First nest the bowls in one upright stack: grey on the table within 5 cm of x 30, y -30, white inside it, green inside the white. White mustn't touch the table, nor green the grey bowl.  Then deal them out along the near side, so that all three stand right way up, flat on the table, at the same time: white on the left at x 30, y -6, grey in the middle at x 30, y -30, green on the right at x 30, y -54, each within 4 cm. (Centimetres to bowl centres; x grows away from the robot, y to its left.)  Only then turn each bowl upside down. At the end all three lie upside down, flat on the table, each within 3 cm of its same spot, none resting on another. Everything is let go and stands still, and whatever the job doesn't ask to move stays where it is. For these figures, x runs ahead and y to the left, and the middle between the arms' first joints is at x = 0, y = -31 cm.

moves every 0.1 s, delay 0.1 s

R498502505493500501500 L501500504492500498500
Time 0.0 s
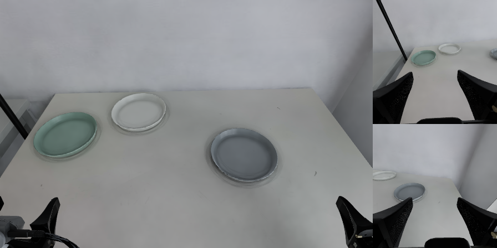C545 R575588293496522598600494505094 L429594296500527596600507498094

R496504509485499502500 L502501509484499496500
R495502514481499504492 L503499515479498493495
R494496517481499504492 L505490520480498492495
R493495522481500505489 L506488527481497490492
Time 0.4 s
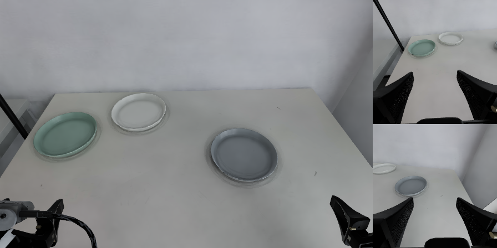C545 R573592296494541591600499507087 L429598298499549587600504499090

R491496524481500507492 L508489532482496488494
R490497528482501509488 L509489539483494486490
R489498530482502510492 L510489544484492485493
R492496522488501506500 L509489534490494488500
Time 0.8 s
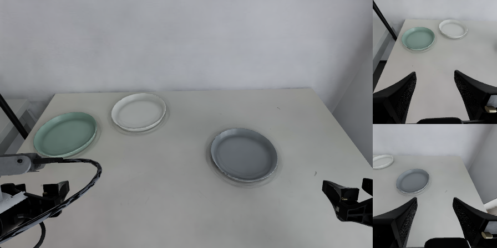C545 R570594304490561579599511504072 L431598309501569573600493505078

R493497522490501506490 L509490535493493488491
R492499523489501507490 L510492538492492488491
R492498523490501507495 L510490538493491488495
R491499525490502508489 L511491540494490487490
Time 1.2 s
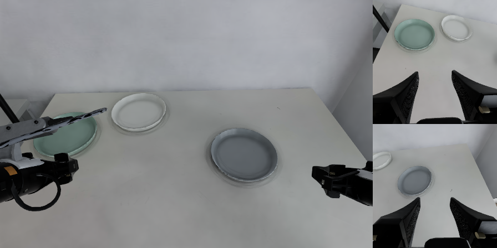C545 R568595311486570570598519500063 L433599320503577564597483516070

R491501526490502508489 L510491542495490488490
R491502526490503508494 L510491543496491488495
R491504525490503509489 L511491543497490488490
R490505525490503510490 L512492544497490487490
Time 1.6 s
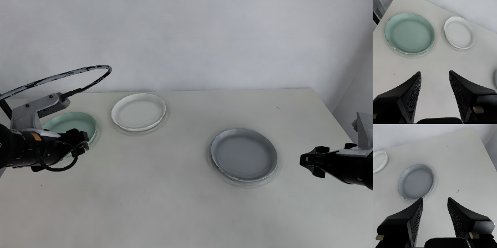C545 R565599319483578560596526494047 L435601333505581558593475528056

R490506524490503510495 L513492544497488486495
R489507524490502510489 L513493544498488486489
R489508523491502510490 L513493544498488486489
R489509523491502510495 L513493544498488486494
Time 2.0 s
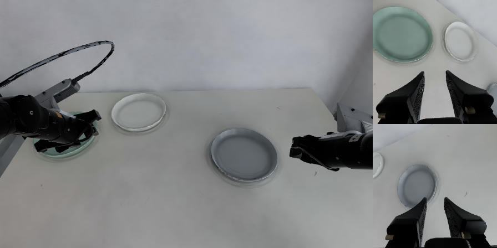C545 R563605328477583551593535485033 L438605347507584553584467542041

R491502515494501508500 L511488530500492489500
R490503515494501509489 L512488529501492490490
R489505517493501510489 L513489533501491489490
R488507519492501510495 L513490538500490488495
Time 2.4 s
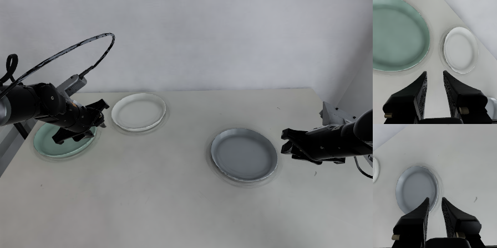C545 R561612335473585544589540477023 L440610358509586550576462552032

R489502514494500509500 L512486530501492490500
R491494506498499507500 L511484526502493491490
R493487501500498505500 L511481523503494491490
R493483499501497504500 L511479522503494492495
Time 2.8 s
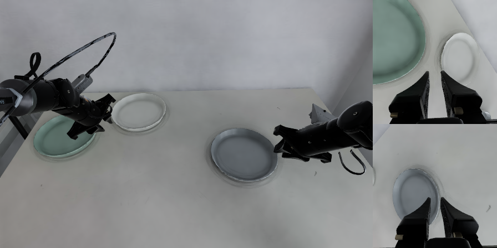C545 R560617339470587540586543472023 L441616367511587548569459560022

R494482498501497503500 L511477519503495492500
R494483497501497503500 L510475516503496493500
R494483497501497503500 L510473514504497494500
R495485497501497503500 L510471512504497495500
